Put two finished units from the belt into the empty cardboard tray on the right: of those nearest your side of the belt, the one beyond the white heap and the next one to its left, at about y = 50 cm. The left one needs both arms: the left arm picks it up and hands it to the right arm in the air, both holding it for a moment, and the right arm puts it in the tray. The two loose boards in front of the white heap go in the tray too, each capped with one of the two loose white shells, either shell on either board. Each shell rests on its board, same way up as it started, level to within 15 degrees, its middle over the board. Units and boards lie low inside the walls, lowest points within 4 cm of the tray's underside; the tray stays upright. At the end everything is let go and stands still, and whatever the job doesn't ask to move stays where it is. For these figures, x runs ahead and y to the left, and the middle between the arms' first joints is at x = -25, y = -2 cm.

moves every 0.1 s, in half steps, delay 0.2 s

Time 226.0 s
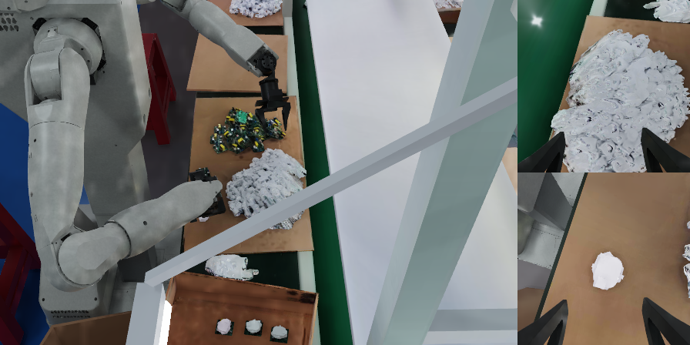C546 R461834525485590542595500532060e403753422 L516806585513562422401500483062e429756700

R498504504
hold
hold
R498518510
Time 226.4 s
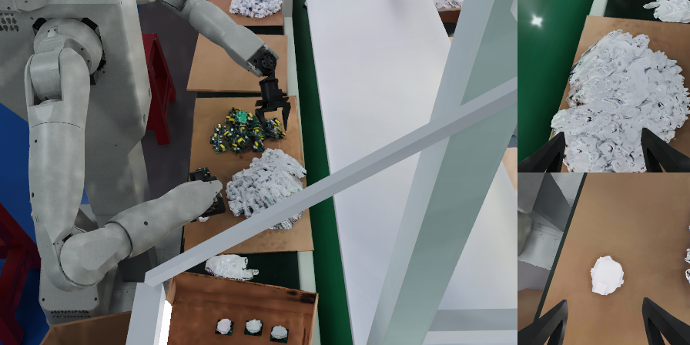C546 R460835526485590542595500532060e403754423 L516806585513562422401500483062e429756700

R496532520
R494538526
R494534526
R494528518
R494524514
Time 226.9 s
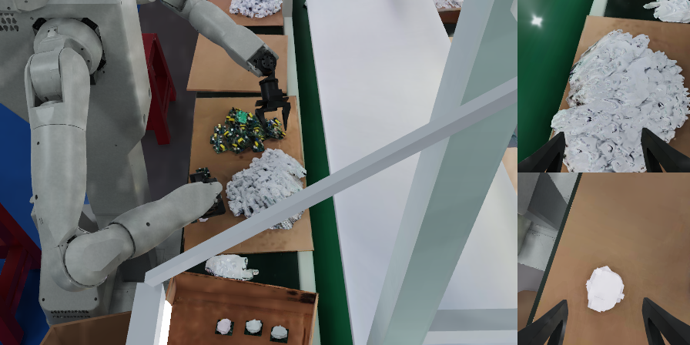C546 R460840529485590542595500533060e403758426 L516806585513562422401500483062e429756700

R496518508
R496514506
R498506504502500500494
R498504502502500500494
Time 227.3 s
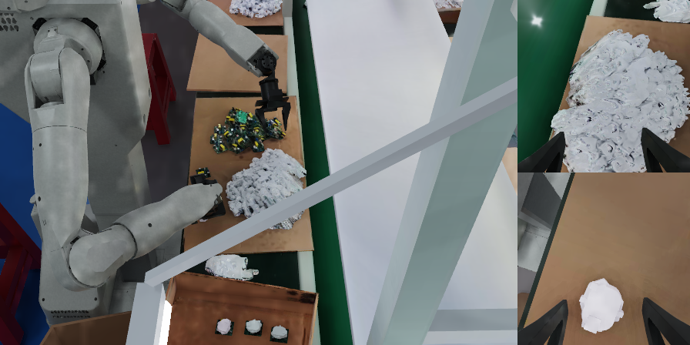C546 R460844532486590542595500532060e403761428 L516806585513562422401500483062e429756700

R496502500500500500488
R496502500500500500488
R498502500500500500488
R498502500500500500488
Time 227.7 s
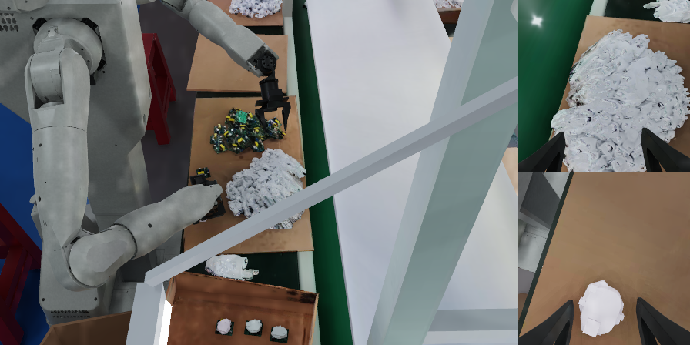C546 R460844532486590542595500532047e403761428 L516806585513562422401500483062e429756700

R498500500500500500488
R498500500500500500488
R500502500500500500488
R500502500500500500494
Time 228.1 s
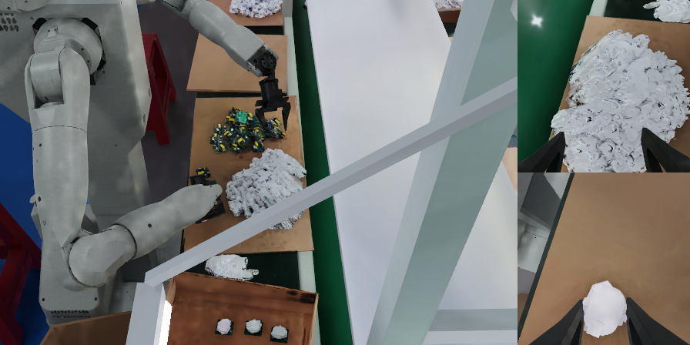C546 R460844532486590542595500532034e403761428 L516806585513562422401500483062e429756700

R500500500500500500494
R500470500500500500494
R500438500500500500504
R500408516
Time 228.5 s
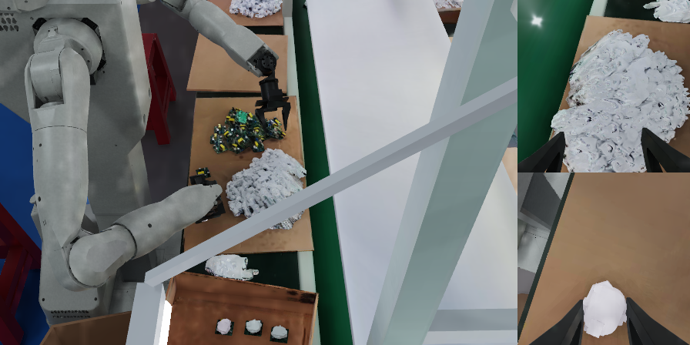C546 R460844532486590542595500532034e403761428 L516806585513562422401500483062e429756700

R504398524
R507426550
R505462564
R501488578
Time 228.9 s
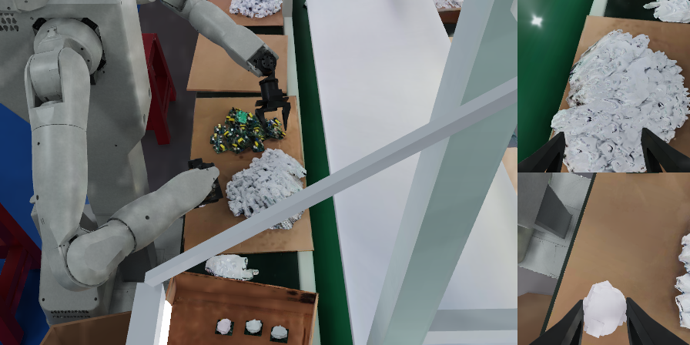C546 R459828536486590542595500532034e405759427 L516806585513562422401500483062e429756700

R497494580e523562556
R501494580502496500500e525560558
R503494578
R501496548
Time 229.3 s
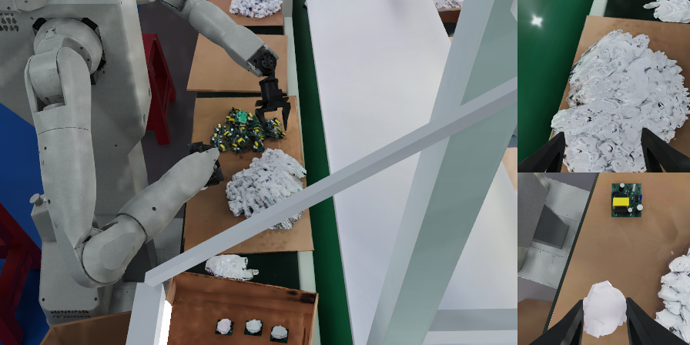C546 R459826549486590542595500533034e410767434 L516806585513562422401500483062e429756700

R508494542
R506500540
R504502542
R500496536
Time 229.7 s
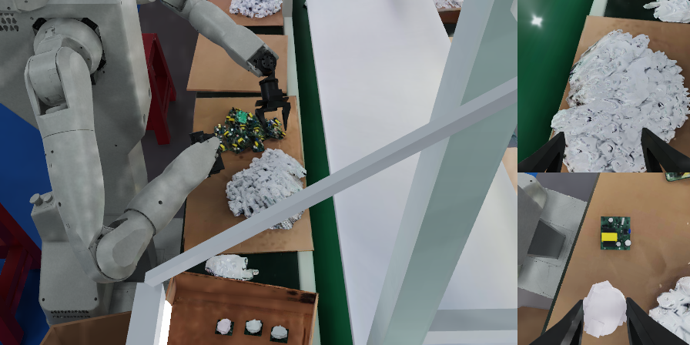C546 R459826559485590542594500533034e413774442 L516806585513562422401500483062e429756700

R502502524
R502508518
R500512516
R500508516e494518520
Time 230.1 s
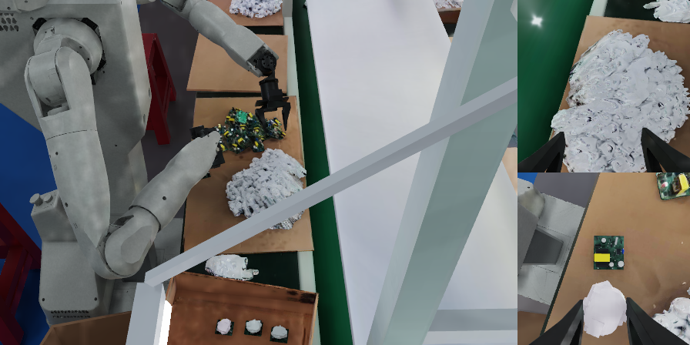C546 R459827566485589543594500534034e416778447 L516806585513562422401500483062e429756700

R500504516e494518520
R496506516
R492510514
R498508514
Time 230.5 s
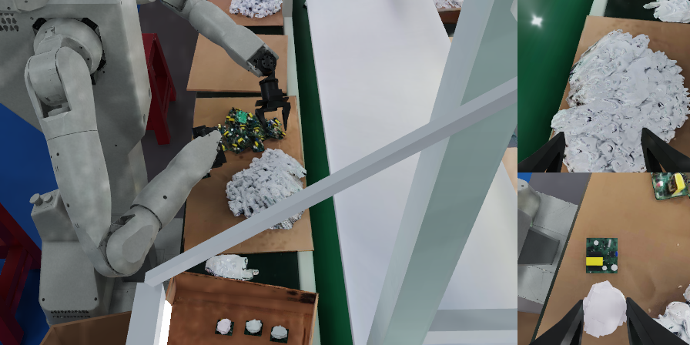C546 R460828568486590542594499533034e415780450 L516806585513562422401500483062e429756700

R500502508
R500498504
hold
hold
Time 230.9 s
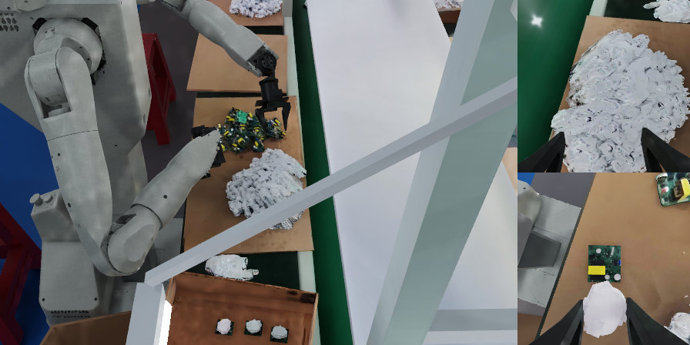C546 R459830570485589542594499534034e415781452 L516806585513562422401500483062e429756700

R492510522
R484522544500502500500
R483536546
R486542532
R494538514
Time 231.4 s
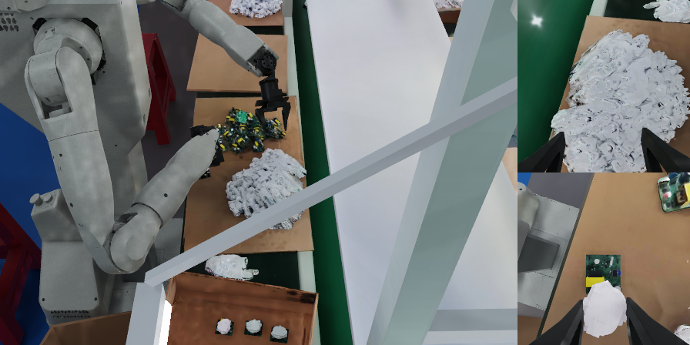C546 R457833575486590542595499533034e415783455 L516806585513562422401500483062e429756700

R496530508e484516518
R498516506e486514516
R496510508
R496504506500498502527
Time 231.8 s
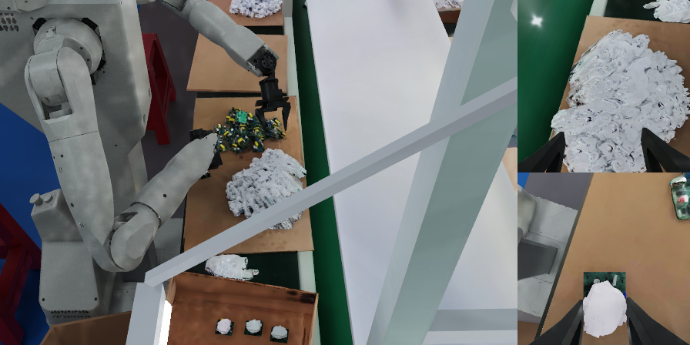C546 R456840577487590542595499532034e413787459 L516806585513562422401500483062e429756700

R498500502500500502527
R498500500500500502517
hold
hold
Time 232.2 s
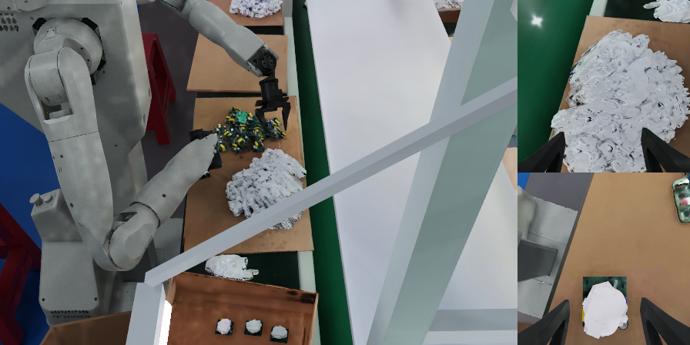C546 R456840578486590542595499532058e412788460 L516806585513562422401500483062e429756700

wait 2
R498510502
R498518506
R498516504
R496512502
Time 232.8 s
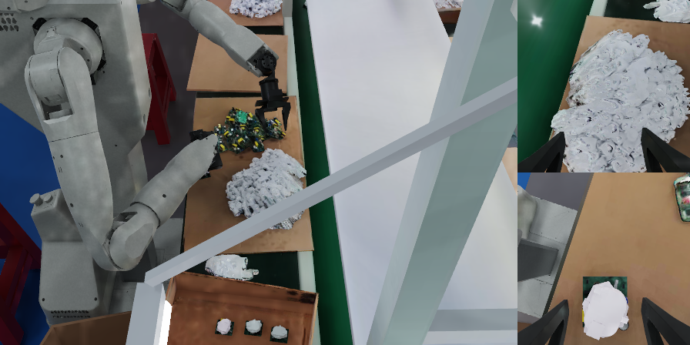C546 R456842578486590542595500532059e412788460 L516806585513562422401500483062e429756700

R498504502500500500494
R500502500500500500494
R498500502500500500488
R500500500500500500488e492504504
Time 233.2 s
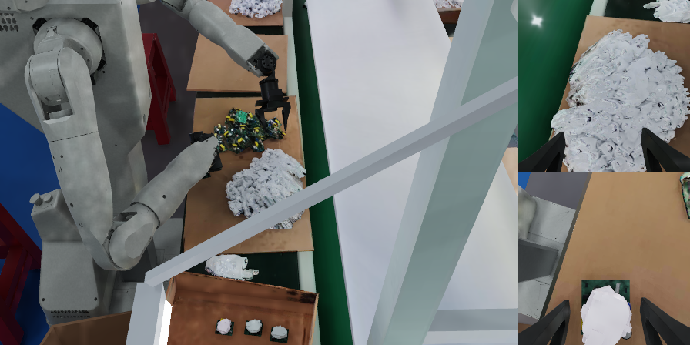C546 R456843578485590542595500532055e411788461 L516806585513562422401500483062e429756700

R500500502500500500488
R498502502502500500488
R500500500500500500488
R500502498500500500488
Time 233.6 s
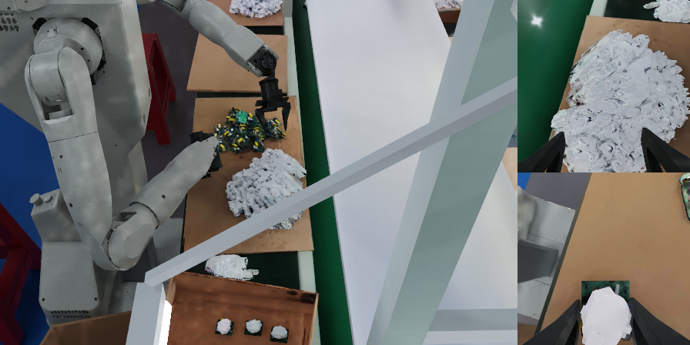C546 R456843579485590542595500532037e411789461 L516806585513562422401500483062e429756700

R500500498500500500494
R500500498500500500494
R498466500500500500494
R498430500500500500504
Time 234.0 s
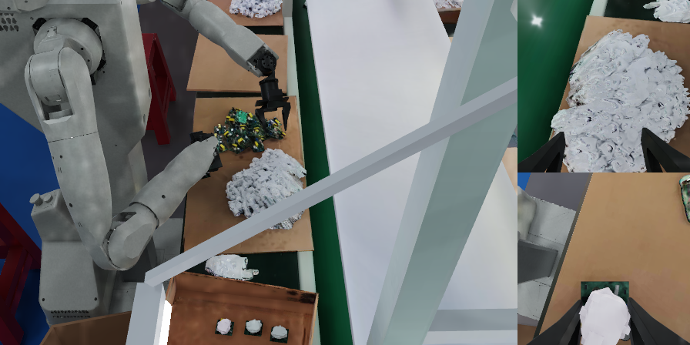C546 R456843579486589542595500532036e411789461 L516806585513562422401500483062e429756700

R502444502
R512476498
R508500494
R502500496
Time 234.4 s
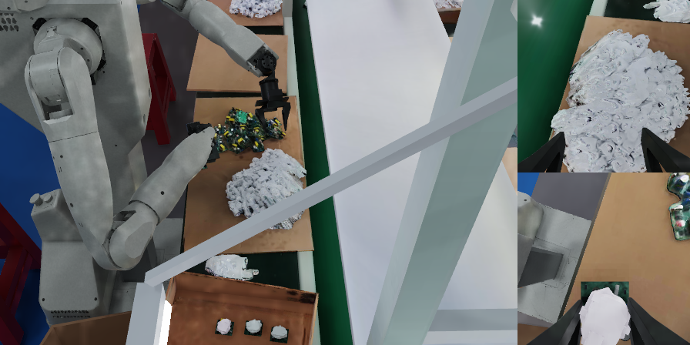C546 R454834580485589543594500533036e412788461 L516806585513562422401500483062e429756700

hold
hold
R502478476500502500500
R505456456500506500500
R507438432500508500500
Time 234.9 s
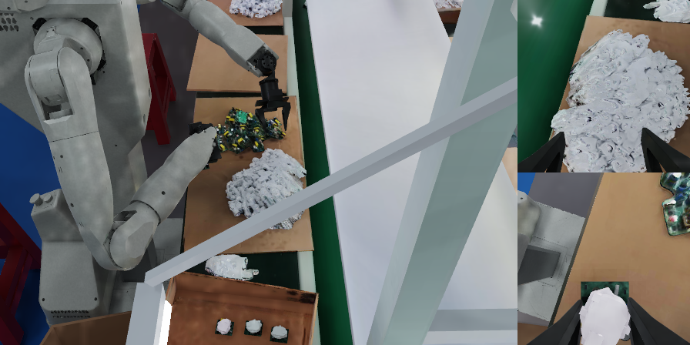C546 R455834579485589543595500532036e412787459 L516806585513562422401500483062e429756700

R505436422498508500500
R499452422498508500500e463464440
R497470428500508500500e457468448
R489490432500506502500
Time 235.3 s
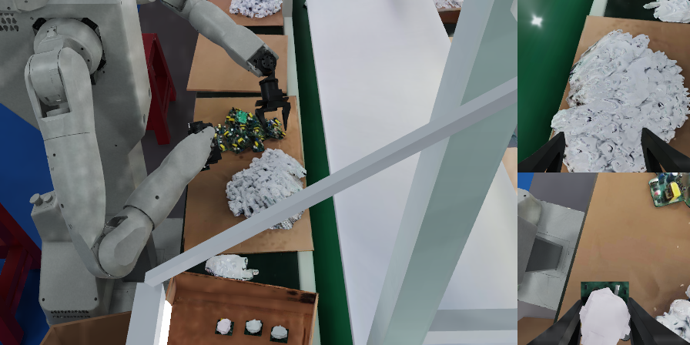C546 R458822566489589543596499527036e410781449 L516806585513562422401500483062e429756700

R487498430500504504500
R501498426498506500500
R501500426498506500500
R495502428498506502500e457458456
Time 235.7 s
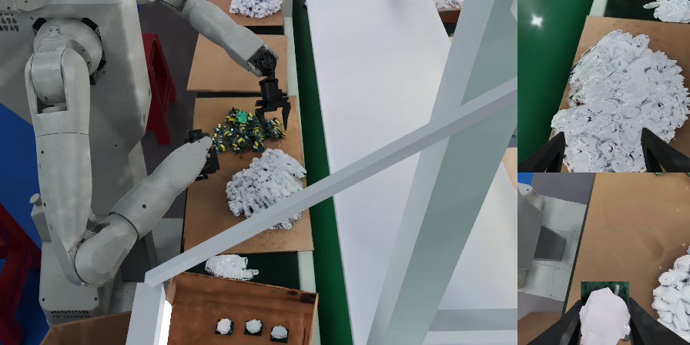C546 R458819552490589544598500522036e402774439 L516806585513562422401500483062e429756700

R495504428498506502500e456456458
R493506430500506502500
R493506430500506502500
R497504426498506502500
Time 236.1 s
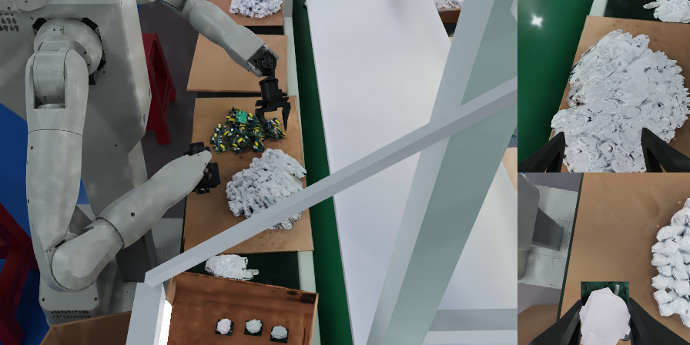C546 R459819538493589544599499517036e395765430 L516806585513562422401500483062e429756700

R497504426498506502500
R495504426
R495506426498504502500
R497506424498506502500
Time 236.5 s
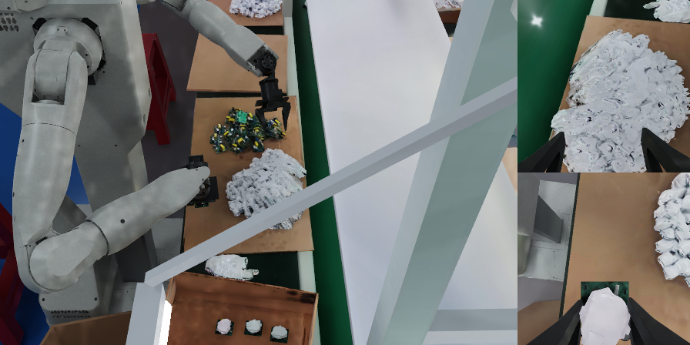C546 R460818524495589545599499513036e390753421 L516806585513562422401500483062e429756700

R497506424498508502500
R493506424498506502500
R493506424498506502500
R493506424498506504500
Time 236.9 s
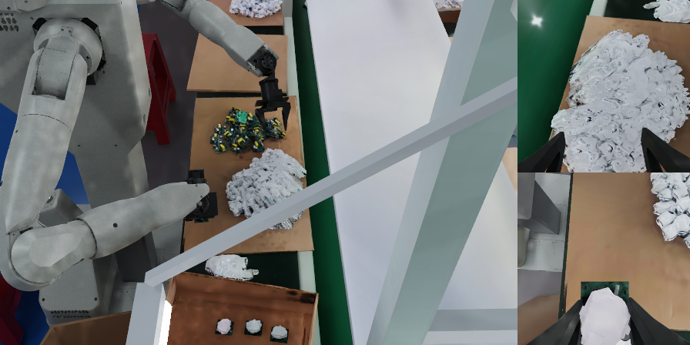C546 R461818510498589546600498508036e387737414 L516806585513562422401500483062e429756700

R495506428496504504500
R495506450
R496502458498502502500
R498500470
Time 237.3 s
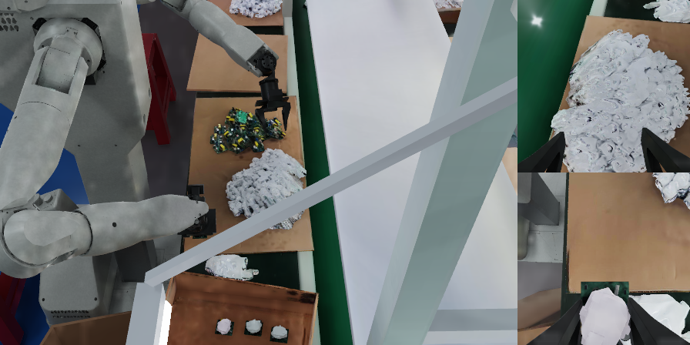C546 R461819497499589545600500504036e390719408 L516806585513562422401500483062e429756700

R497502456498502502500
R500502462
R503500448498502500500
R505498436498506500500
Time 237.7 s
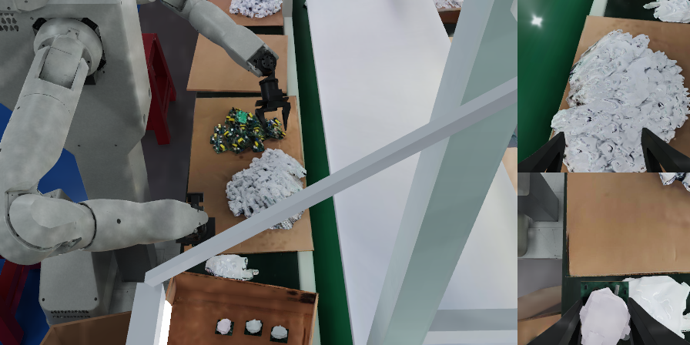C546 R461819490500589545600499502036e395706407 L516806585513562422401500483062e429756700

R503498422496506502500
R511496420496504500500
R519494426498506496500e524438508
R513496428498506498500e520446508
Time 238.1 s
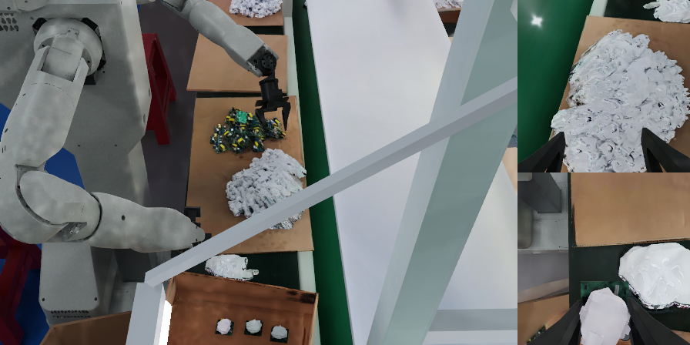C546 R459820478499589545600502499035e401692408 L516806585513562422401500483062e429756700

R507496426498506500500
R505498426500506500500
R509500428500506500500
R513500428498508498500
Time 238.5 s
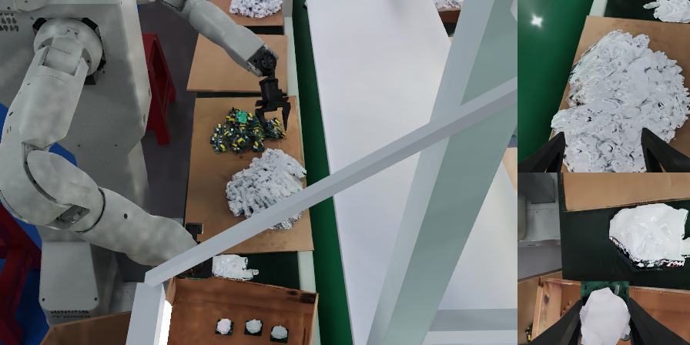C546 R460820463502589545600501494035e404682409 L516806585513562422401500483062e429756700

R511512430498506498500
R507524434500506500500
R507542448
R502558466500504500500
